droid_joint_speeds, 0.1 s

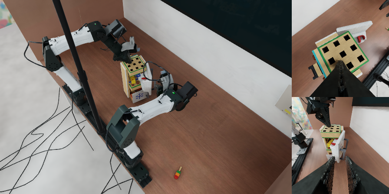R joints -2 81 64 -41 -69 -56, 309 -101 276, 23 92 -31, 97 -24 2, 25. L joints -16 77 83 -65 16 23, 294 117 286, 40 -40 -82, -70 -71 0, 0. Camera -168 -549 1070, 38 44 -81, 76 -65 0

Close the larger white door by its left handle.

[0.03, 0.21, -0.33, 0.67, -0.04, 0.09, 0.73, 0.00, 0.00, 0.00, 0.00, 0.00, 0.00, 1.00]
